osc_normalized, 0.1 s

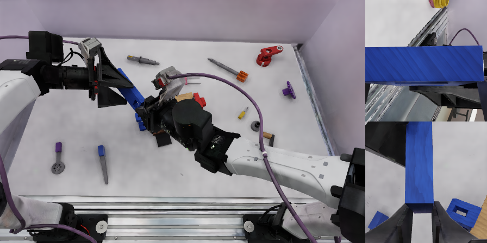R 287 98 219, 67 73 -15, 68 -68 -25, 16. L 325 142 238, 23 -91 -35, -5 -37 93, 87. Camera -2 3 704, 46 -3 -89, 0 -100 3

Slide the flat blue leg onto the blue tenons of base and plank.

[0.000, 0.000, 0.000, 0.000, 0.000, 0.000, 1.00, -0.005, -0.016, -0.009, -0.001, 0.005, -0.004, -1.00]
